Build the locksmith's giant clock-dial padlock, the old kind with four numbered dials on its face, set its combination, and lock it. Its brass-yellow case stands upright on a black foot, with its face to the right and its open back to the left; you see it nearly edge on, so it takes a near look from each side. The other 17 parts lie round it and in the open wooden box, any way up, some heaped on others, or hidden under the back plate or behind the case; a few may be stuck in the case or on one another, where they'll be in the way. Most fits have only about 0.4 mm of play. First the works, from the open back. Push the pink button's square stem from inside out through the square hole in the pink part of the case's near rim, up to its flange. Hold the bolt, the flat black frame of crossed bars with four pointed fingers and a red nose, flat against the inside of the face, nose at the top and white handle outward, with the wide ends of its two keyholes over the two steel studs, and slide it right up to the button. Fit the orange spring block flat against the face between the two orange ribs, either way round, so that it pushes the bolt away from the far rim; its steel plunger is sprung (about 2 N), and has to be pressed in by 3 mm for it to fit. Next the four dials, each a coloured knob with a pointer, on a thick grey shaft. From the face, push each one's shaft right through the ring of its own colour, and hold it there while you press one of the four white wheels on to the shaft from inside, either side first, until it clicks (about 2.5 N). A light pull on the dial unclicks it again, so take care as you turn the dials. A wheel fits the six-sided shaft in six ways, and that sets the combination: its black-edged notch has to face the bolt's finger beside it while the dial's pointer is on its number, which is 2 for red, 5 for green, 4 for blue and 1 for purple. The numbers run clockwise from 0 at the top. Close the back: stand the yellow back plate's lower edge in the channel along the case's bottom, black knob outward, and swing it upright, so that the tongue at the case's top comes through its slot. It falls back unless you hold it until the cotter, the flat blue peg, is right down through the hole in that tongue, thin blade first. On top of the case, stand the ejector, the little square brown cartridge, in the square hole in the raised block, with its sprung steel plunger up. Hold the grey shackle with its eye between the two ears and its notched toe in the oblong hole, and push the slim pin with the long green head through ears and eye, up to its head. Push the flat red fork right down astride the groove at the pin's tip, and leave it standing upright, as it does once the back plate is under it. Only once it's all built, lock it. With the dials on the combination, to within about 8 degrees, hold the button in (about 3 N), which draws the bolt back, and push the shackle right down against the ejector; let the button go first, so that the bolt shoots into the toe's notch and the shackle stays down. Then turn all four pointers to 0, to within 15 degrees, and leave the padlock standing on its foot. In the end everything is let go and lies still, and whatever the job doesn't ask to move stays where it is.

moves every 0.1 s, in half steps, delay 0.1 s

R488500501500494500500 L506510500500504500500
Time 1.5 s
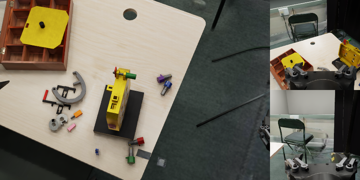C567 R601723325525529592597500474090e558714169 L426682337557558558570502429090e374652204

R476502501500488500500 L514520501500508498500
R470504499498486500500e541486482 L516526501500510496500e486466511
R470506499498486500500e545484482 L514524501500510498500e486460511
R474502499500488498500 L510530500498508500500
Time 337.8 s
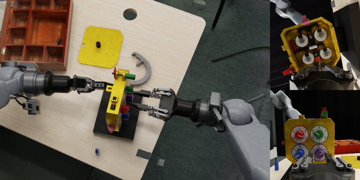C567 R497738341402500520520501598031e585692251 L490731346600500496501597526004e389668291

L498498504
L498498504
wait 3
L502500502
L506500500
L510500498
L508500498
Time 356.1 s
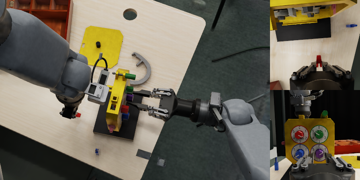C567 R497738341402500520520501598031e585692251 L456752333487599503475500403015e440591318

L498510500
L498512498
L498510500e518504505
L498510502e520504505
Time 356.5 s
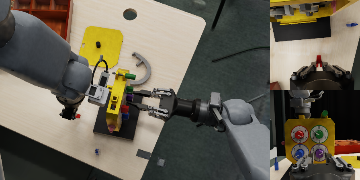C567 R497738341402500520520501598031e585692251 L456754333487599503475500403015e441592318

L496510502
L496512502
L498512500
L500512502
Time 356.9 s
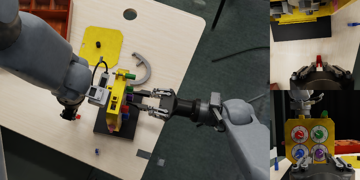C567 R497738341402500520520501598031e585692251 L455756333487599503475500403015e443593319

L500508500
hold
hold
hold
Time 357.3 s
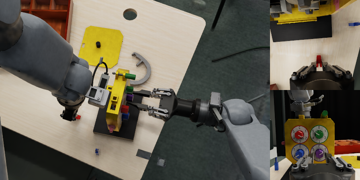C567 R497738341402500520520501598031e585692251 L455757333487599503475500403015e443594320

hold
L500504500
L500506500
L502508502500498500490
L502508502
L500506502
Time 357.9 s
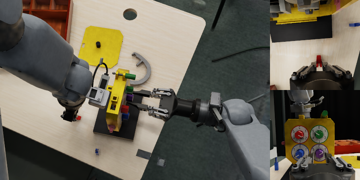C567 R497738341402500520520501598031e585692251 L455758333487599503475499403015e443595320

hold
L500500500
hold
L500498500
hold
L500498500500500500514
L500498500500500500513
L500500500500500500511
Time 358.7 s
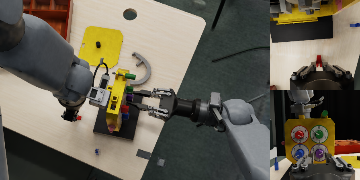C567 R497738341402500520520501598031e585692251 L456758333487599503476500403020e443596320

hold
hold
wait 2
L502482498
L504464496
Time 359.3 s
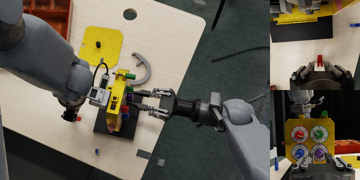C567 R497738341402500520520501598031e585692251 L456758333487599503476500403026e443595320

L509460484498496490500
L513466471497494480500
L508476466497492480500
L509484468497492482500
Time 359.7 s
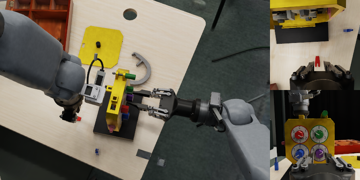C567 R497738341402500520520501598031e585692251 L458751329497600501479501402027e435589315

L509488472497494482500
L507488472497494482500
L503492482498496490500
L503492482498496490500
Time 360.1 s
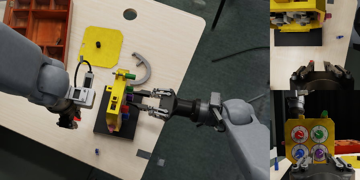C567 R497738341402500520520501598031e585692251 L460749324508600500483501401027e425587312

L509490478497496484500
L507490470497494482500
L509488472497492482500
L505492482498496490500e461504484
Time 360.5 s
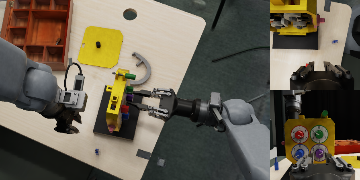C567 R497738341402500520520501598031e585692251 L462747320519598499486501401027e419587309

L505492482498496490500e461506484
L511490475497494484500
L509490470497494482500
L507490472497494484500
